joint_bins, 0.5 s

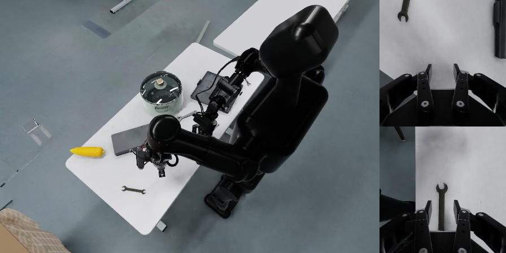R joints 75 3 -15 80 -102 25 4, 256 104 57, 0 53 -85, 100 2 0, 40. L joints -109 32 74 -102 -26 -3 8, 307 323 93, 15 -2 -99, 77 -63 12, 43. Camera -53 507 1113, 34 -37 -86, -75 -66 -1

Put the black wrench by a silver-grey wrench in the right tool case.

117 136 121 112 119 120 132 120 128 128 128 128 128 128 128 128
